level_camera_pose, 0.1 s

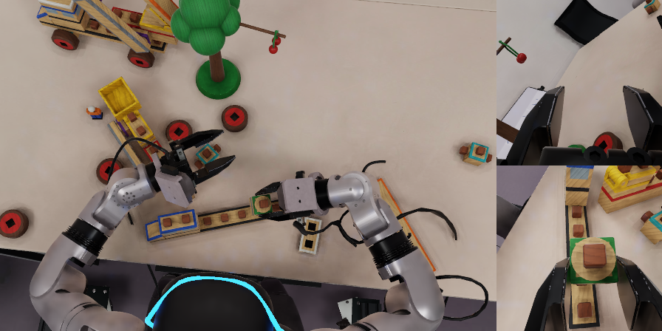R 26 844 164, -86 51 -5, -14 -14 98, 31. L -42 778 247, 91 1 42, 29 70 -65, 48. Camera 917, 0 96 27, 100 0 0
R506711291414551495486486598031 L489695312591501542529570435048

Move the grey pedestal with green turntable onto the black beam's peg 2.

R507714291415553494485487598000 L489695312591501542529570435049
